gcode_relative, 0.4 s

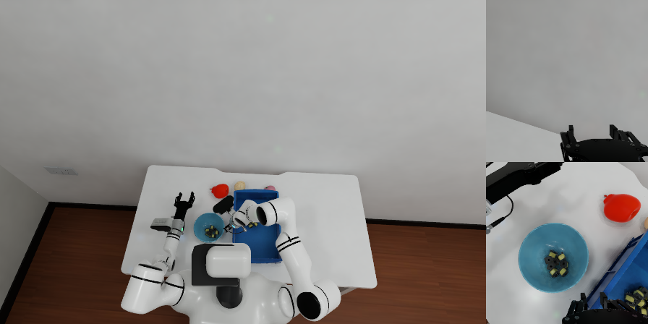R 346 49 124, 18 21 -96, 73 -69 -2, 26. L 473 277 153, 100 -7 -6, -4 -93 36, 62. Camera -112 -36 1417, 53 4 -84, 8 -100 1

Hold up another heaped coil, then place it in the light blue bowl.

T1 G91 G1 X18.5 Y-45.5 Z-1.7 A-0.1 B0.4 C-15.9 S26.7
